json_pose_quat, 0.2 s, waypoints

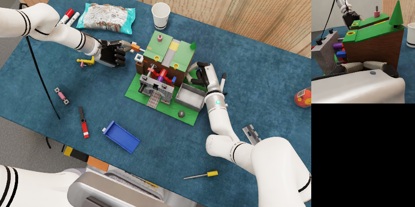R 479 -20 90, -3 97 -24, 99 0 -13, 0, tips -4 84 121, -1 110 126, -9 86 77, -27 86 72, -46 90 69. L 495 202 105, 62 -78 6, 12 2 -99, 0, tips -2 84 129, 0 110 136, 10 86 85, 28 87 81, 46 93 78. Camera 132 -46 767, 28 11 -95, 39 -92 0
{"right": {"position": [0.479, -0.020, 0.090], "rotation": [0.471, -0.584, -0.528, -0.398], "gripper": 0.000, "thumb": [-0.004, 0.084, 0.121], "index": [-0.001, 0.110, 0.126], "middle": [-0.009, 0.086, 0.077], "ring": [-0.027, 0.086, 0.072], "little": [-0.046, 0.090, 0.069]}, "left": {"position": [0.495, 0.202, 0.105], "rotation": [0.274, -0.189, 0.657, -0.676], "gripper": 0.000, "thumb": [-0.002, 0.084, 0.129], "index": [0.000, 0.110, 0.136], "middle": [0.010, 0.086, 0.085], "ring": [0.028, 0.087, 0.081], "little": [0.046, 0.093, 0.078]}}

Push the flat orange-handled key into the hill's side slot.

{"left": {"position": [0.493, 0.192, 0.107], "rotation": [0.266, -0.189, 0.652, -0.684]}}
